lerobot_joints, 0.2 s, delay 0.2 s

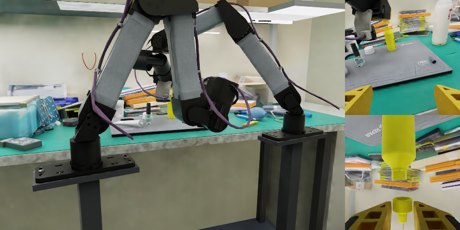R joints 47 127 105 -63 57 -95, 405 -81 140, 65 -54 -54, 64 76 1, 20. L joints -96 118 35 63 -77 -13, 121 -46 83, 94 -32 -8, -33 -94 -12, 65. Camera -582 382 238, 89 -42 -19, -43 -90 -1
{"right_j1.pos": 47.2, "right_j2.pos": 126.7, "right_j3.pos": 105.4, "right_j4.pos": -63.1, "right_j5.pos": 57.3, "right_j6.pos": -95.5, "right_grip.pos": 21, "left_j1.pos": -96.3, "left_j2.pos": 118.0, "left_j3.pos": 35.5, "left_j4.pos": 62.7, "left_j5.pos": -76.7, "left_j6.pos": -12.6, "left_grip.pos": 69}

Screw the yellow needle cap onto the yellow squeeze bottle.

{"right_j1.pos": 47.3, "right_j2.pos": 126.6, "right_j3.pos": 103.9, "right_j4.pos": -62.2, "right_j5.pos": 57.4, "right_j6.pos": -95.6, "right_grip.pos": 15, "left_j1.pos": -96.3, "left_j2.pos": 118.0, "left_j3.pos": 35.5, "left_j4.pos": 62.7, "left_j5.pos": -76.7, "left_j6.pos": -12.6, "left_grip.pos": 70}
